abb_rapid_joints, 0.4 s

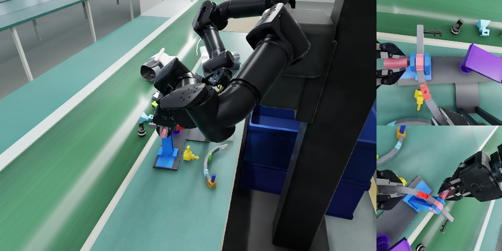R joints 103 -157 -54 -125 -93 -1 -57, 271 90 158, 46 53 -71, 75 -66 -1, 13. L joints -49 61 -74 -133 16 66 -37, 365 185 156, 19 -24 -95, -98 -10 -17, 17. Camera 52 989 788, 21 -79 -57, -97 -26 0
T_ROB_R: MoveAbsJ [103.5,-157.2,-54.4,-125.0,-92.7,-0.7,-57.2], vmax, fine, tool0;
T_ROB_R: g_MoveTo 13.1;
T_ROB_L: MoveAbsJ [-48.8,61.4,-74.3,-132.9,16.1,65.7,-36.6], vmax, fine, tool0;
T_ROB_L: g_MoveTo 17.1;

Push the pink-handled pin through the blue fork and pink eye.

T_ROB_R: MoveAbsJ [103.5,-157.2,-54.4,-125.0,-92.7,-0.7,-57.4], vmax, fine, tool0;
T_ROB_R: g_MoveTo 0.0;
T_ROB_L: MoveAbsJ [-49.1,59.1,-74.3,-132.9,16.1,67.5,-36.4], vmax, fine, tool0;
T_ROB_L: g_MoveTo 1.3;
